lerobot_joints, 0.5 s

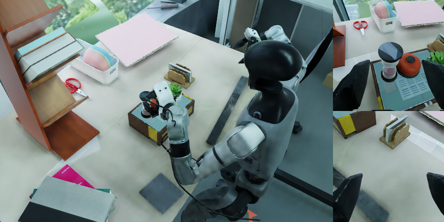R joints -7 -67 -26 36 27 3 88, 253 -351 140, 63 57 -53, 70 -71 6, 84. L joints -39 40 7 -33 -89 73 43, 349 98 202, 87 -35 -35, -37 -93 2, 67. Camera -129 679 1012, 38 -52 -76, -81 -59 0
{"right_j1.pos": -7.2, "right_j2.pos": -67.4, "right_j3.pos": -26.3, "right_j4.pos": 36.4, "right_j5.pos": 26.5, "right_j6.pos": 3.2, "right_j7.pos": 87.9, "right_grip.pos": 100, "left_j1.pos": -39.3, "left_j2.pos": 39.8, "left_j3.pos": 7.1, "left_j4.pos": -32.8, "left_j5.pos": -89.0, "left_j6.pos": 73.0, "left_j7.pos": 42.6, "left_grip.pos": 80}

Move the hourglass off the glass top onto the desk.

{"right_j1.pos": -7.2, "right_j2.pos": -67.4, "right_j3.pos": -26.3, "right_j4.pos": 36.4, "right_j5.pos": 26.5, "right_j6.pos": 3.2, "right_j7.pos": 87.9, "right_grip.pos": 100, "left_j1.pos": -40.4, "left_j2.pos": 36.7, "left_j3.pos": -4.8, "left_j4.pos": -23.8, "left_j5.pos": -64.1, "left_j6.pos": 63.0, "left_j7.pos": 25.8, "left_grip.pos": 78}
